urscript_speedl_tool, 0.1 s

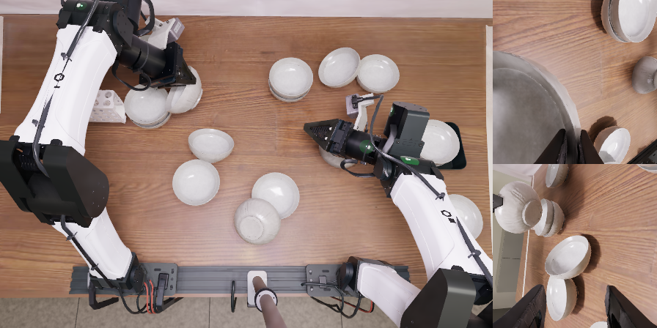R 148 618 257, -78 41 47, 52 84 13, 39. L -119 584 359, 58 81 11, 82 -57 -11, 10. Camera 785, 1 96 28, 100 -1 0

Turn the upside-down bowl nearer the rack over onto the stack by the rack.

speedl(in_tool([-0.037, 0.090, -0.106, -0.55, 0.09, -0.13]), a=5) # right
rq_move(154) # right
speedl(in_tool([-0.016, -0.074, 0.004, 0.68, 0.07, 0.18]), a=5) # left
rq_move(255) # left
